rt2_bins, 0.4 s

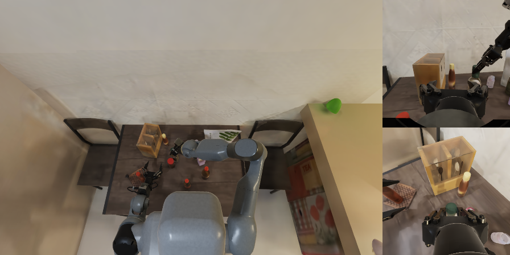R 511 121 186, 29 46 -84, 85 -53 0, 29. L 414 229 204, 95 -11 -29, -12 -99 -1, 89. Camera 34 -47 1394, 48 3 -88, 2 -100 -2

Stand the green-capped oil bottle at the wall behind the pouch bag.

0 128 128 139 128 128 128 255 128 128 128 128 128 128 0
